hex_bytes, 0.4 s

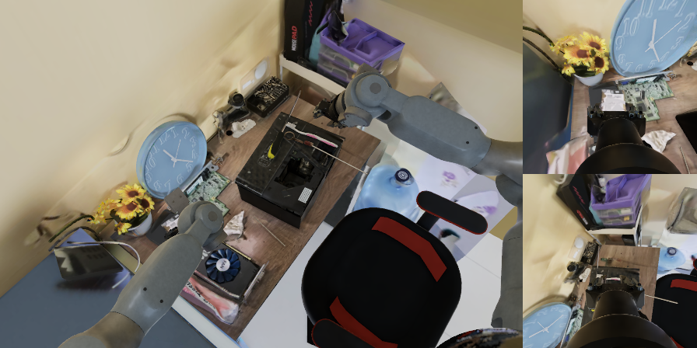R 174 786 690, -15 85 51, 88 35 -33, 42. L -231 960 434, -35 87 35, 72 0 70, 72. Camera 994, 0 84 54, 100 0 0

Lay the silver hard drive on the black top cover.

80080080080080080095994EA214E059E814C2670C
